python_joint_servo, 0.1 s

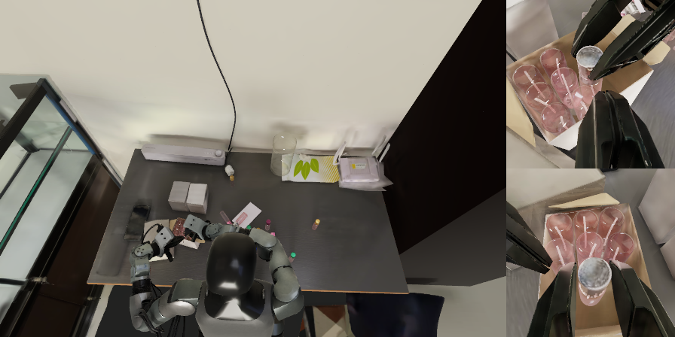R joints -88 3 71 32 63 29 1, 261 225 90, 23 79 -58, 96 -27 1, 22. L joints 9 47 32 -9 -21 18 -70, 224 247 90, 58 -62 -52, -74 -67 -2, 0. Camera -114 -42 1103, 56 3 -83, 7 -100 1
right.servo_j([-1.532, 0.059, 1.234, 0.555, 1.105, 0.500, 0.014])
right.gripper.move(0.022)
left.servo_j([0.155, 0.815, 0.560, -0.160, -0.362, 0.310, -1.230])
left.gripper.move(0.000)

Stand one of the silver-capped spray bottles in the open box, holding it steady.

right.servo_j([-1.529, 0.062, 1.239, 0.562, 1.101, 0.491, 0.037])
right.gripper.move(0.012)
left.servo_j([0.164, 0.817, 0.555, -0.159, -0.360, 0.330, -1.226])
